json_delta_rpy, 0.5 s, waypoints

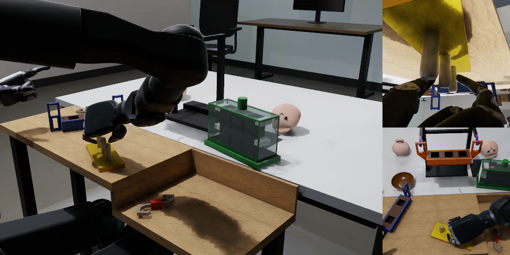R 352 7 41, 42 57 -70, -81 59 -1, 27, tips -3 93 169, -4 139 185, -15 93 120, -33 96 122, -55 97 119. L 320 254 167, 38 -91 14, 84 40 36, 90, tips -3 89 162, -3 198 157, 8 104 106, 27 105 107, 46 109 110. Camera -155 -801 418, 67 66 -34, 70 -72 -1

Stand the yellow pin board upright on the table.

{"right": {"position": {"x": -1.3, "y": -1.2, "z": 15.0}, "rotation": {"roll": -0.1, "pitch": 0.0, "yaw": 0.1}, "grip": 0.00, "thumb": {"thumb_x": -0.1, "thumb_y": 5.1, "thumb_z": -2.0}, "index": {"index_x": 0.8, "index_y": -10.4, "index_z": -3.4}}}
